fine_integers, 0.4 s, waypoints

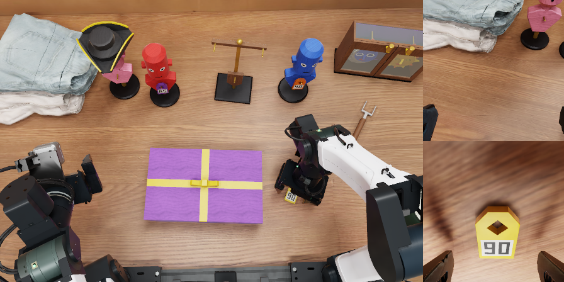R 193 -172 24, -23 12 -97, -44 -90 -1, 61. L 233 321 201, 80 16 -58, 20 -98 1, 91. Camera 34 33 899, 33 -1 -94, -2 -100 0
19300,-17250,2415,-29747,6810,3932,6138,23275,32139,20138,-27043,-2788,-14032,9120

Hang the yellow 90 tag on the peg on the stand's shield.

19057,-17226,1676,-29702,6849,4013,6228,23279,32122,20131,-27034,-2769,-14053,9120
